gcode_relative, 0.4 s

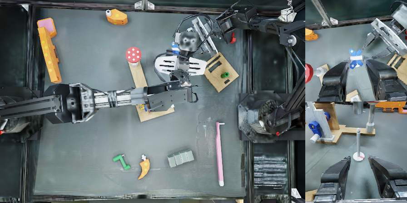R 246 -149 53, -48 83 -28, 87 49 -2, 36. L 216 -106 153, 71 -3 -70, -7 -100 -2, 25. Camera 10 10 846, 5 -6 -100, 1 -100 6

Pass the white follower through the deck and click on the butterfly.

T1 G91 G1 X0.3 Y0.2 Z0.2 A0.0 B0.2 C0.1 S43.9
T2 G91 G1 X4.5 Y-3.0 Z13.2 A-1.7 B-1.9 C-0.5 S0.0
